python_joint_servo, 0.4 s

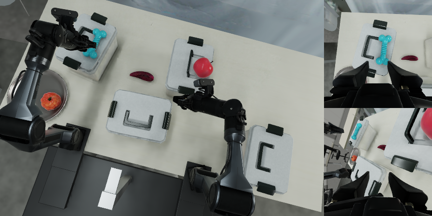R joints -23 78 -50 51 63 -39, 251 -105 207, 16 71 -69, 40 -68 -61, 49. L joints 1 81 -76 1 67 -1, 326 316 246, 40 6 -91, 12 -99 -1, 49. Camera 3 -49 981, 24 0 -97, 29 -95 7
right.servo_j([-0.394, 1.362, -0.874, 0.897, 1.095, -0.681])
right.gripper.move(0.049)
left.servo_j([0.023, 1.407, -1.323, 0.016, 1.172, -0.019])
left.gripper.move(0.049)

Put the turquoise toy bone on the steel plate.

right.servo_j([-0.750, 0.828, -0.308, 1.095, 1.169, -0.677])
right.gripper.move(0.050)
left.servo_j([-0.025, 1.585, -1.437, -0.016, 1.162, 0.052])
left.gripper.move(0.048)
